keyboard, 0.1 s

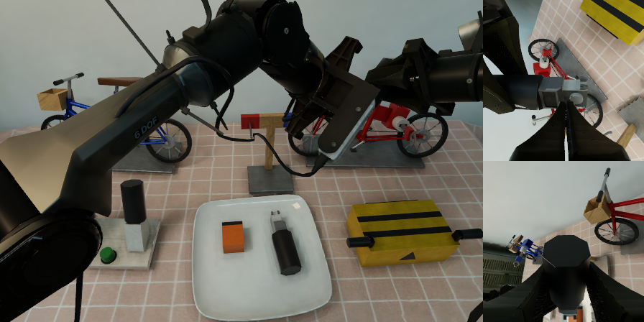R 207 260 413, -61 46 64, 66 75 9, 36. L 146 285 385, 61 69 39, -55 72 -43, 0. Camera 541, -2 72 70, 100 2 0

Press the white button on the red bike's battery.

R> a1 x36 L> a9 r8 s6
